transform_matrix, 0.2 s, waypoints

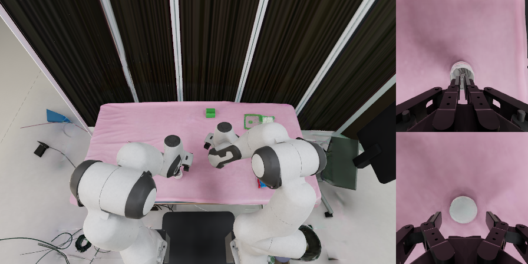R 448 -119 49, -1 -1 -100, 87 -49 -1, 72. L 361 115 78, 0 0 -100, -97 23 0, 7. Camera -104 24 1199, 54 -2 -84, -1 -100 2
right matrix: 0.486 0.874 -0.010 0.448 0.874 -0.486 -0.007 -0.119 -0.011 -0.005 -1.000 0.049; gripper: 0.072
left matrix: -0.231 -0.973 0.003 0.361 -0.973 0.231 -0.003 0.115 0.002 -0.004 -1.000 0.078; gripper: 0.007

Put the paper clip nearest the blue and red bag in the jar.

right matrix: 0.484 0.875 -0.012 0.447 0.875 -0.484 -0.007 -0.119 -0.012 -0.007 -1.000 0.040
left matrix: -0.231 -0.973 0.002 0.361 -0.973 0.231 -0.003 0.115 0.002 -0.003 -1.000 0.074; gripper: 0.000
